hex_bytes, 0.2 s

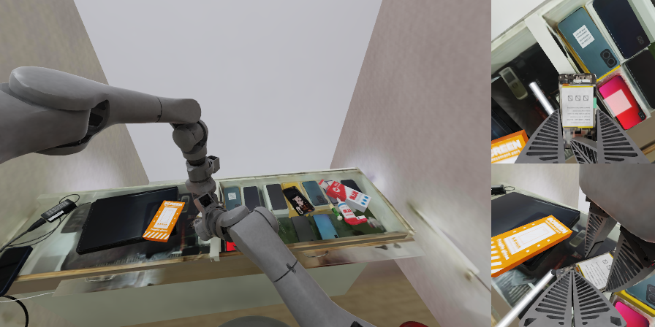R -180 615 452, -49 68 54, 74 -1 67, 0. L -156 607 500, 0 100 1, 90 0 -44, 62. Base. Camera 640, -1 61 79, 100 1 0

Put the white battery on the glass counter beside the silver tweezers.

800800800800800800FFF7F28058187FA7F47F0782800800800
